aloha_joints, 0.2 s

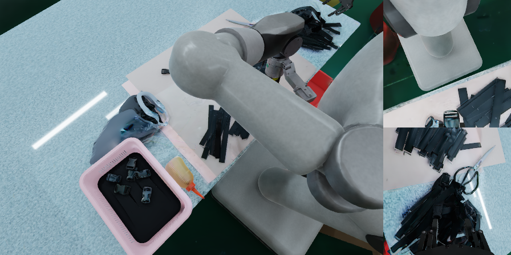R joints -70 59 67 -98 16 -13 66, 292 -499 172, 46 37 -81, 88 -29 37, 45. L joints -93 -1 116 -94 -3 -19 -67, 224 -45 80, -21 7 -98, 33 95 0, 27. Camera 126 444 795, 28 -28 -92, -71 -70 0
[-1.615, -0.017, 2.019, -1.637, -0.054, -0.324, -1.174, 0.39, -1.223, 1.022, 1.161, -1.707, 0.276, -0.233, 1.144, 0.65]

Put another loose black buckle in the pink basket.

[-1.735, 0.204, 2.004, -1.825, -0.096, -0.286, -1.199, 0.15, -1.223, 1.022, 1.161, -1.707, 0.276, -0.233, 1.144, 0.66]
